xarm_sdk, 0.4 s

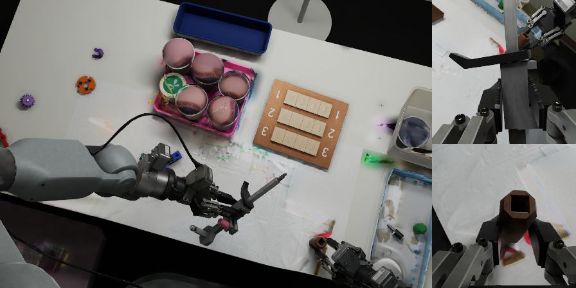R 254 -176 52, 36 60 -71, 87 -49 3, 28. L 272 26 136, -1 -89 -46, -77 -29 57, 24. Camera 142 42 1317, 22 6 -97, 26 -97 0
right.set_servo_cartesian([253.6, -176.5, 51.8, 177.9, -44.6, 61.9])
right.set_gripper_position(239)
left.set_servo_cartesian([272.0, 25.6, 136.5, 129.1, -42.7, -29.6])
left.set_gripper_position(203)

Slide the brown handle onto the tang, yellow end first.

right.set_servo_cartesian([250.9, -175.6, 62.7, 177.7, -44.2, 63.0])
right.set_gripper_position(0)
left.set_servo_cartesian([274.1, 31.1, 128.6, 136.5, -40.7, -37.9])
left.set_gripper_position(0)
